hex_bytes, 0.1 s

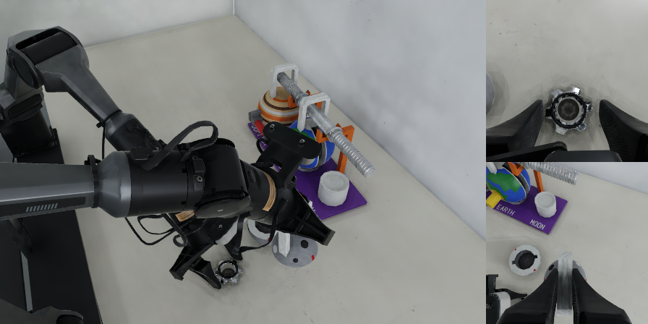R 68 457 359, 45 78 43, 73 -4 -68, 14. L -40 645 377, 44 85 -29, -56 0 -83, 60. Camera 669, -1 71 71, 100 1 0

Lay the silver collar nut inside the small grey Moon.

800800800800800800FFF800800800800800800705
